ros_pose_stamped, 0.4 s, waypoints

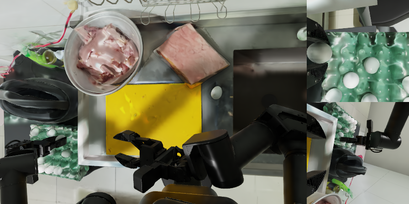R 149 228 447, 9 91 -40, 97 1 23, 61. L 108 611 188, 12 -11 -99, 3 99 -10, 41. Camera 299 7 1081, -1 16 -99, 1 -99 -16
right_pose: {position: {x: 0.1487, y: 0.2279, z: 0.4473}, orientation: {x: -0.544, y: -0.635, z: -0.448, w: 0.315}}
right_gripper: {position: 0.0608}
left_pose: {position: {x: 0.1079, y: 0.6112, z: 0.1876}, orientation: {x: 0.014, y: 0.997, z: -0.052, w: 0.060}}
left_gripper: {position: 0.0414}

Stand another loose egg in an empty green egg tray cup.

right_pose: {position: {x: 0.1494, y: 0.2277, z: 0.4469}, orientation: {x: -0.545, y: -0.635, z: -0.448, w: 0.314}}
right_gripper: {position: 0.0616}
left_pose: {position: {x: 0.1119, y: 0.6285, z: 0.1705}, orientation: {x: 0.021, y: 0.998, z: -0.014, w: 0.050}}
left_gripper: {position: 0.0353}
